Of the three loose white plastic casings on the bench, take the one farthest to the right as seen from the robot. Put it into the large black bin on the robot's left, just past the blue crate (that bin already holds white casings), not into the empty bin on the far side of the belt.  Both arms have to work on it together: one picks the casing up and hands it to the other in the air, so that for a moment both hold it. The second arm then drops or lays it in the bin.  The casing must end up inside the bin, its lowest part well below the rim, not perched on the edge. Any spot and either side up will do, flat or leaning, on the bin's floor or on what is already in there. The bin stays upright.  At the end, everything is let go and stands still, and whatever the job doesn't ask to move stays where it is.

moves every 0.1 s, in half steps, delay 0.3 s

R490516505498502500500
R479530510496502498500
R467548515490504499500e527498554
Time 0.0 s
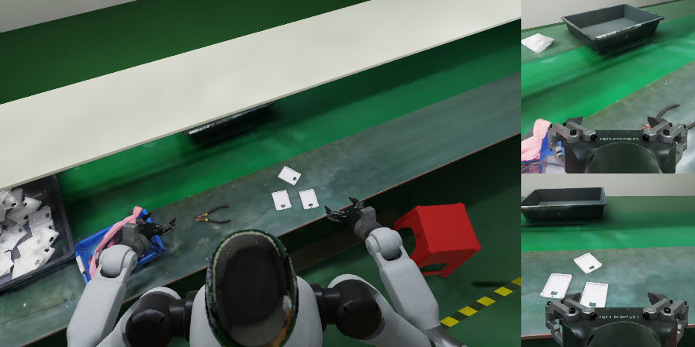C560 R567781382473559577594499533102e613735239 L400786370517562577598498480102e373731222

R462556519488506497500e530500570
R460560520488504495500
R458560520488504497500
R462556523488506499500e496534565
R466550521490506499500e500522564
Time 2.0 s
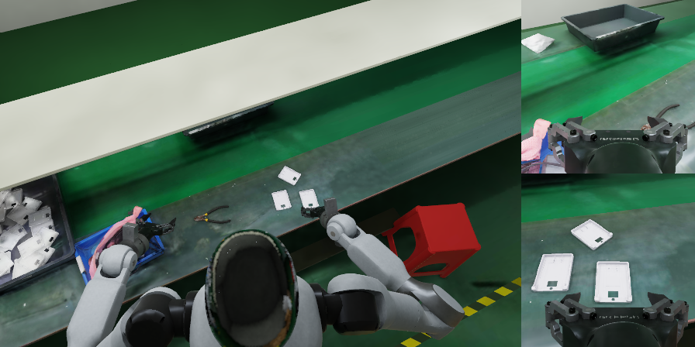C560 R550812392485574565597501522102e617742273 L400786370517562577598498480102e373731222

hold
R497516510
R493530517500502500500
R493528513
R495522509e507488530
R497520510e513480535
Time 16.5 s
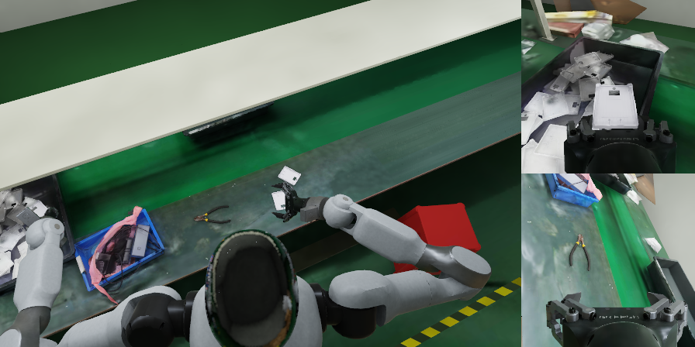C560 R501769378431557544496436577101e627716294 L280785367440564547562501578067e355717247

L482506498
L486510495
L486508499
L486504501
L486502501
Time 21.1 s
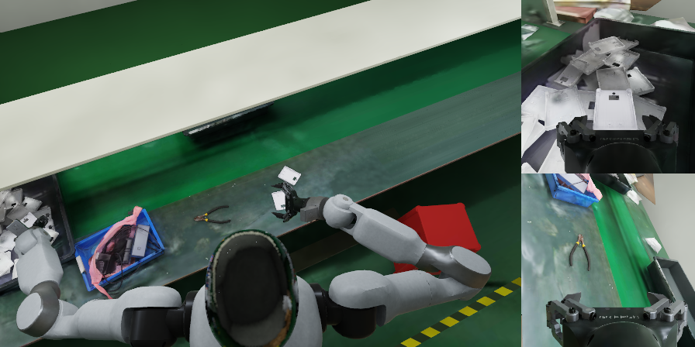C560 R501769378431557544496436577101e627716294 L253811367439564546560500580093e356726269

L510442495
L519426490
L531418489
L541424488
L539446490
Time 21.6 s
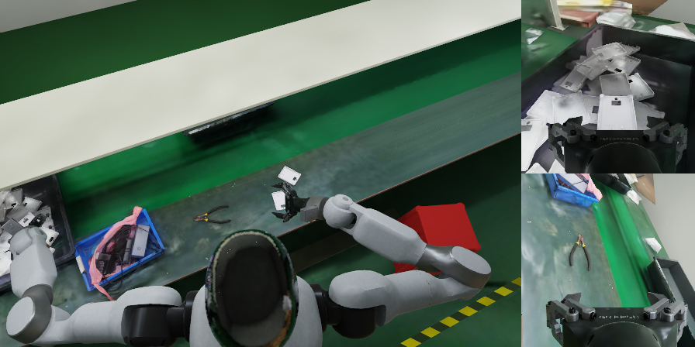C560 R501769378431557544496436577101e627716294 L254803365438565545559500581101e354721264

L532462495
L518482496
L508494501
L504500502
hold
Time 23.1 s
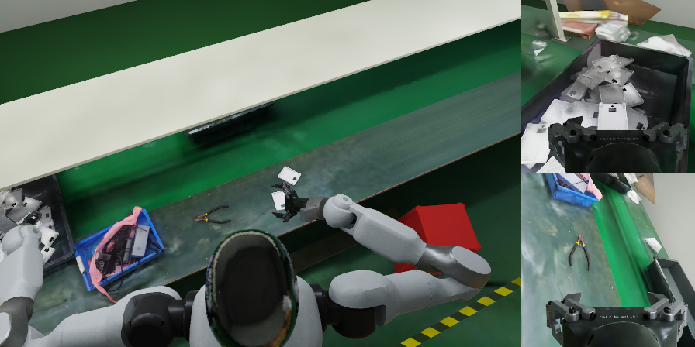C560 R501769378431557544496436577101e627716294 L261788362439564546560500580101e351707253

hold
hold
hold
hold
hold
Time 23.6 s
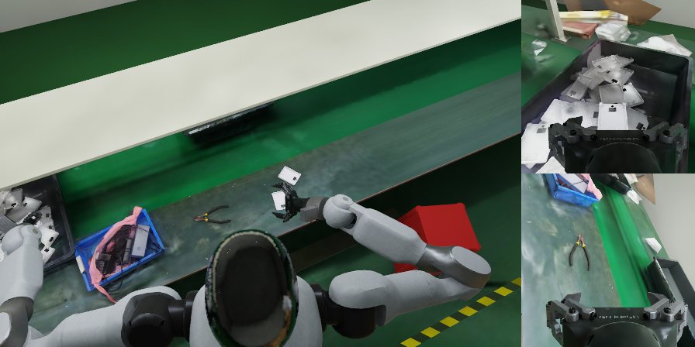C560 R501769378431557544496436577101e627716294 L261788362439564546560500580101e351707253

done
